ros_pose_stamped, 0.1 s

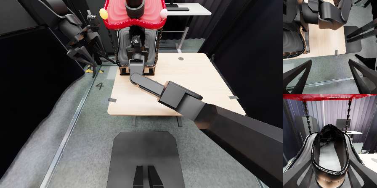R 690 43 197, 100 -3 9, -3 -100 -1, 71. L 533 214 232, -17 -47 -86, -99 9 15, 99. Base. Camera 218 27 449, 51 0 -86, -1 -100 0
right_pose: {position: {x: 0.6899, y: 0.0433, z: 0.1966}, orientation: {x: 0.676, y: -0.015, z: 0.737, w: 0.007}}
right_gripper: {position: 0.0706}
left_pose: {position: {x: 0.5330, y: 0.2135, z: 0.2319}, orientation: {x: 0.666, y: -0.699, z: 0.116, w: 0.233}}
left_gripper: {position: 0.0991}
base: {forward: 0.0000, left: 0.0000, turn_left: 0.000}

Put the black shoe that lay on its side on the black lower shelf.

right_pose: {position: {x: 0.6897, y: 0.0430, z: 0.1902}, orientation: {x: 0.676, y: -0.015, z: 0.737, w: 0.007}}
right_gripper: {position: 0.0312}
left_gripper: {position: 0.1000}
